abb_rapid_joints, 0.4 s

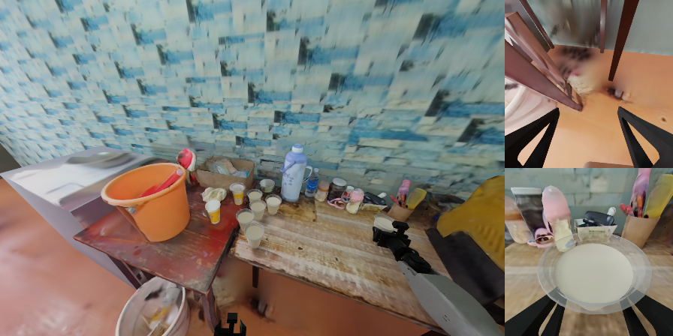R joints 10 -41 -7 93 -45 -11 -15, 612 -589 47, 92 -31 -25, -32 -95 1, 69. L joints -26 5 -14 -85 2 8 -18, 376 162 -301, 79 10 -61, 1 -99 -14, 90. Torso joints -392. Base. Camera 148 60 657, 88 0 -48, 0 -100 0
T_ROB_R: MoveAbsJ [9.6,-40.8,-6.9,92.6,-44.6,-10.9,-15.4], vmax, fine, tool0;
T_ROB_R: g_MoveTo 68.7;
T_ROB_L: MoveAbsJ [-25.8,4.5,-13.6,-85.5,1.6,7.9,-18.1], vmax, fine, tool0;
T_ROB_L: g_MoveTo 89.5;
Set_torso [-391.5];
Set_base [0.0,0.0,0.0];

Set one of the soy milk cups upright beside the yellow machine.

T_ROB_R: MoveAbsJ [9.2,-40.6,-6.8,91.7,-44.1,-9.5,-14.9], vmax, fine, tool0;
T_ROB_R: g_MoveTo 65.3;
